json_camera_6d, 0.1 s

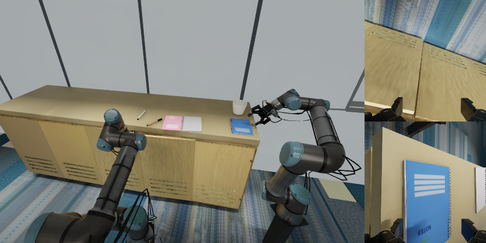R 495 -8 1279, -70 54 47, -69 -67 -27, 88. L -352 117 1122, -7 47 88, -99 10 -13, 88. Camera 719, 1 -85 -52
{"right": {"position": [0.495, -0.008, 1.279], "rotation": [-0.167, 0.514, -0.841, -0.693, -0.668, -0.271], "gripper": 0.088}, "left": {"position": [-0.352, 0.117, 1.122], "rotation": [0.147, 0.879, -0.454, -0.987, 0.099, -0.128], "gripper": 0.088}}

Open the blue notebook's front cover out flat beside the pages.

{"right": {"position": [0.479, 0.010, 1.290], "rotation": [-0.158, 0.517, -0.841, -0.694, -0.664, -0.278], "gripper": 0.088}, "left": {"position": [-0.352, 0.117, 1.122], "rotation": [0.147, 0.879, -0.454, -0.987, 0.099, -0.128], "gripper": 0.088}}
